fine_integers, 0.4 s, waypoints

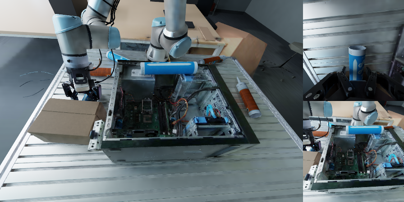R 422 -351 28, 36 -3 -93, 9 100 0, 72. Camera 737 -123 486, -60 11 -80, 5 99 10
42238,-35089,2800,1255,27700,-230,7209

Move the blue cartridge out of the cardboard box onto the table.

42236,-35090,2570,1260,27698,-226,4328
